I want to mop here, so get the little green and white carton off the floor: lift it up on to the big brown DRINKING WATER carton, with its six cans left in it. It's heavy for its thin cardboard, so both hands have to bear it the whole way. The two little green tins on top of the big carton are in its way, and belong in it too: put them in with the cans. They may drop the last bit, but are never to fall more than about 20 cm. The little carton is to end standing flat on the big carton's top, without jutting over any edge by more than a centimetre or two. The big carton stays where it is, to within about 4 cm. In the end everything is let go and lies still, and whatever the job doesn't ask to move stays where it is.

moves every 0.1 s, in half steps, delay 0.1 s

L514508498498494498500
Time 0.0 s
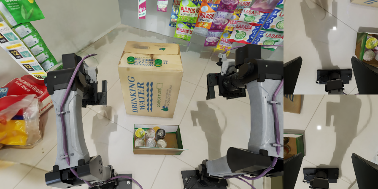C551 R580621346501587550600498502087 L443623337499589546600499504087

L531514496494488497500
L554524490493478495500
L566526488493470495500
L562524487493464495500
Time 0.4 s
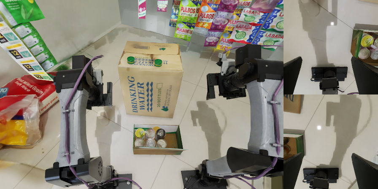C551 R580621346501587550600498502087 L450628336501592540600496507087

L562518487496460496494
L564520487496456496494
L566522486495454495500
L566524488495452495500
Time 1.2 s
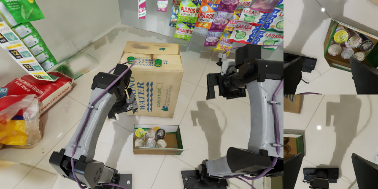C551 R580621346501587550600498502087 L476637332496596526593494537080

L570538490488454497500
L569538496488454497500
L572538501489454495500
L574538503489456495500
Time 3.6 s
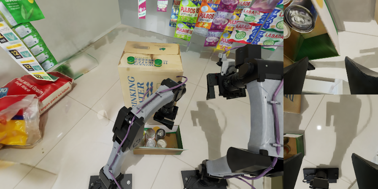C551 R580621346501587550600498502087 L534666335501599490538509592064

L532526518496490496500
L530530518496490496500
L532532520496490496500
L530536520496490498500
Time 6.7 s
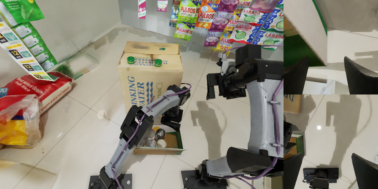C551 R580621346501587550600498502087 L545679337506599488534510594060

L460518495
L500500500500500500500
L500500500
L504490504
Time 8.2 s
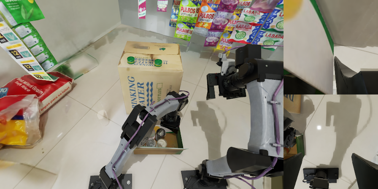C551 R580621346501587550600498502087 L543688334503599484531514594024

L502490468504516498477
L506490450502532498478
L508490436502544498478
L510492415500560498490
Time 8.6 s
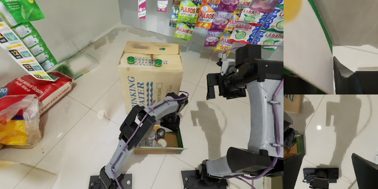C551 R580621346501587550600498502087 L543688335504599488531510595022

L512492395498576498490
L508492382496584498490
L504492378492588497480
L498492379493588495481
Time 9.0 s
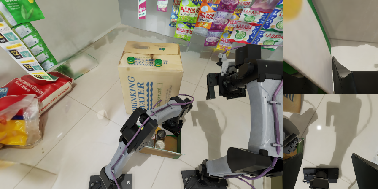C551 R580621346501587550600498502087 L544689327500600491548508587018

L494492380491590495483
L488492380489592495485
L488490384489592493485
L481492385487594492486
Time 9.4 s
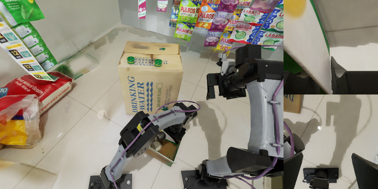C551 R580621346501587550600498502087 L543689317495600492568509572013

L500500500500500500488
L500500500500500500489
L508500503498494498491
L508498499500506498494
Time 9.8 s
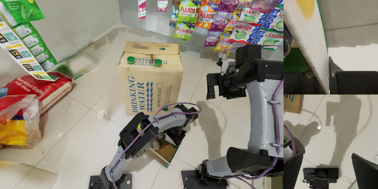C551 R580621346501587550600498502087 L542689315494599492569510572006

L506498499500508498494
L506498501502508498494
L503496494502518496494
L500494486500528496495
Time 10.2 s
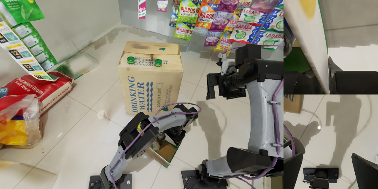C551 R580621346501587550600498502087 L542689315494599491568510573006

L497490473500540496495
L496486463500554496495
L490488450500568496495
L485488436500582496495
L481488425500590498494
L476488417498592500495
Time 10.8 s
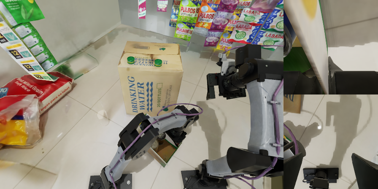C551 R580621346501587550600498502087 L542689313494600494578509562005

L472488416496588500496
L470488416494582499496
L465488417494580499496
L463488419494578499496
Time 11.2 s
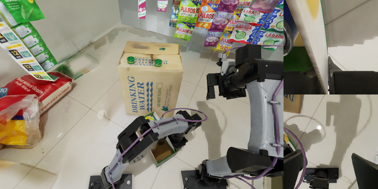C551 R580621346501587550600498502087 L539689306492600495590509542004

L500500500500500500496
L500500500500500500496
L509498505500492500496
L510498503
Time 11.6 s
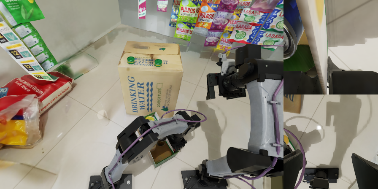C551 R580621346501587550600498502087 L538689305491599492591511541003

L510498503
L501496494502512498497
L492496483498518498497
L487496476498526498497
L481496470500532498497
L476496463500540500497
L471496458500546502497
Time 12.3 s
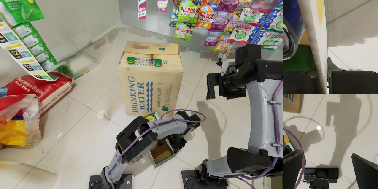C551 R580621346501587550600498502087 L538689305493599493591510541003

L465496452498552502497
L462496447498556504497
L458496445498558504497
L458496445500560504497
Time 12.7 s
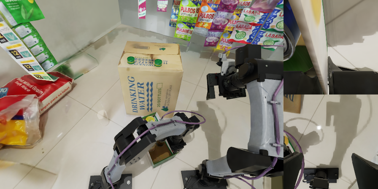C551 R580621346501587550600498502087 L536689303493600493594508533004

L458496445500560504496
L458496447500560504496
L458496449500560504496
L458496449498558504496
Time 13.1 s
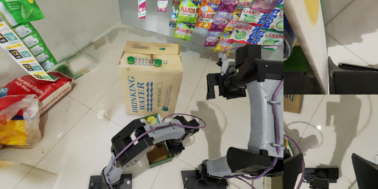C551 R580621346501587550600498502087 L533689299493600495598508520005

L456496450498558504496
L500500500500500500496
L500500500500500500496
hold
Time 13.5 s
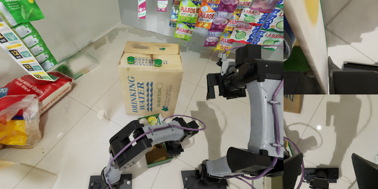C551 R580621346501587550600498502087 L532689298493600495598508516004

L504498496
L502498496
L504498496
L497494494500514498497
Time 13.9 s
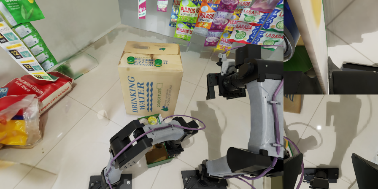C551 R580621345501587550600498502087 L532689298492600494598509518004

L491492491501522494497
L486492486501532494497
L480492482503540492497
L475492477503548494497
L471492474502554496496
L467494474502558498496
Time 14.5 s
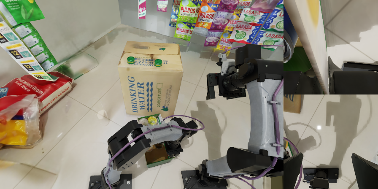C551 R580621345501587550600498502087 L531689297495600495599506514004

L465494472502562498496
L465494472502562498496
L465494470502560500495
L465494472502558500495
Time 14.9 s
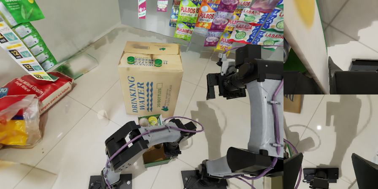C551 R580621345501587550600498502087 L528689296495600495600505503006

L465494472502558500495
L463494469502560498495
L463494469502560498495
L463494471502560500494
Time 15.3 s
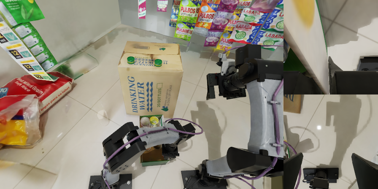C551 R580621345501587550600498502087 L525689294495600495600505493006

L465494474502560500495
L465494474502560498494
L463492473502560498494
L463494473500560500494
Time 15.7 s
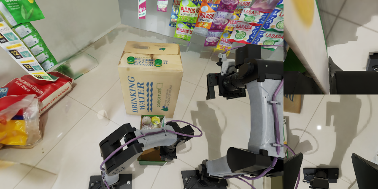C551 R580621345501587550600498502087 L522689293494600496598505482006

L465494476500560500494
L465494476500560498494
L463494475500562498494
L462494477500562498494
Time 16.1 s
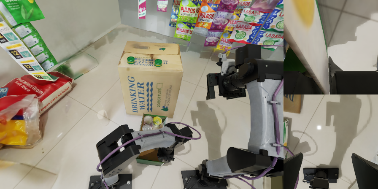C551 R580621345501587550600498502087 L519690292494600497596505472006

L462494477500560500494
L462494479500562500494
L462494479500562498495
L462494481500562498495
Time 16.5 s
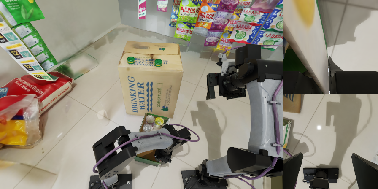C551 R580621345501587550600498502087 L515690291493600498592505461006

L462494481500560500495
L464494484498560500495
L464494484498560500495
L463494486498560498495
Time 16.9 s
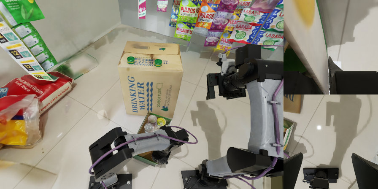C551 R580621345501587550600498502087 L512690291493600499587505451006

L463494486498560498495
L463494488498558500495
L463494490498558500495
L463494492498558500495
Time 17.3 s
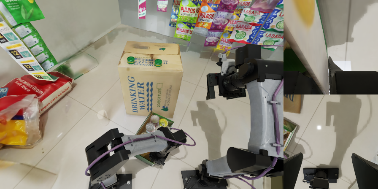C551 R580621345501587550600498502087 L509690291493600500580505440006

L463494492498558500495
L464494494498558500495
L464494494498558500495
L462494496496558500495
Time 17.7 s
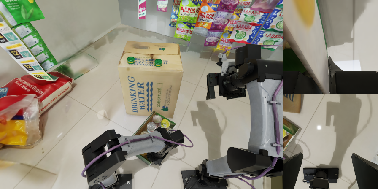C551 R580621345501587550600498502087 L505690292493600501573506432006

L462494496496558500495
L464494496496558500495
L466494496496558500495
L468494496496558500495
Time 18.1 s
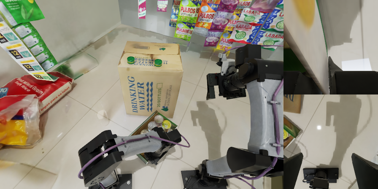C551 R580621345501587550600498502087 L502690293493600501565506424006

L468494496496560500495
L468494496496560498495
L470494498496560498495
L470494498496560500495
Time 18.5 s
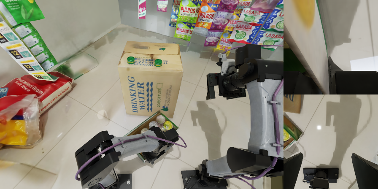C551 R580621345501587550600498502087 L498690295493600502556505417006

L472494501496558500495
L474494501496558500495
L474494501496558498495
L476494499496558498495
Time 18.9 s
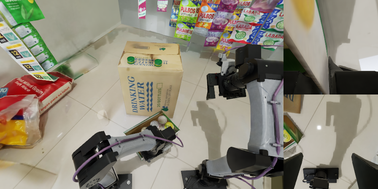C551 R580621345501587550600498502087 L495690297493600502547505412006

L476496499496558500495
L478496501496558500495
L478496501496558500495
L488494499498548502517
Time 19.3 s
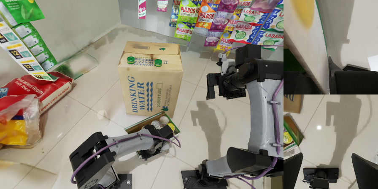C551 R580621345501587550600498502087 L493690300494600503537505407006

L497492494502536502516
L499490492502526502530
L497486492502514502519
L497462494502510502515
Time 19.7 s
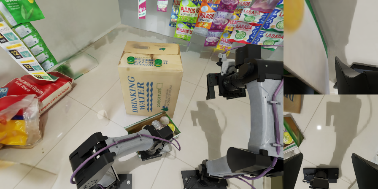C551 R580621345501587550600498502087 L493690300494600503525505403034

L498440496502510500505
L510444501505510495500
L510460503507510493500
L508472501507510493500
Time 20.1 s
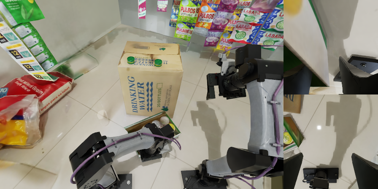C551 R580621345501587550600498502087 L492686299490599501525503403043

L508472501507510491500
L510472501507510491500
L508472501507508491500
L508472503509508491500
L508472503509508491500
L508474501507508493500
L508474501507508493500
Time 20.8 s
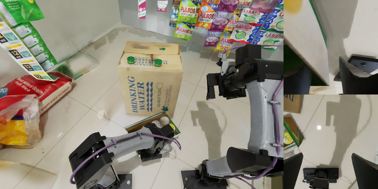C551 R580621345501587550600498502087 L492686299490599501524503403043

L508474501507508493500
L508474501507508493500
L508474501507508493500
L505488507507502491476
L503506512508492487476
L495510509503490492467
L484512502500492498479
